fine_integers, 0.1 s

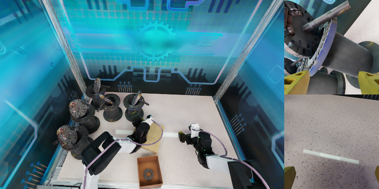R 376 -251 84, 87 16 -46, 21 -98 6, 93. L 440 84 146, 97 16 -16, -5 -51 -86, 62. Camera -59 43 895, 68 3 -73, 5 -100 1
37608,-25076,8391,-26132,-3267,-15973,9300,44025,8437,14591,-17663,8341,-13647,6193

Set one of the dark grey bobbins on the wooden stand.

37609,-25076,8393,-26132,-3267,-15974,9300,45521,5492,15895,-14541,9019,-10340,5498
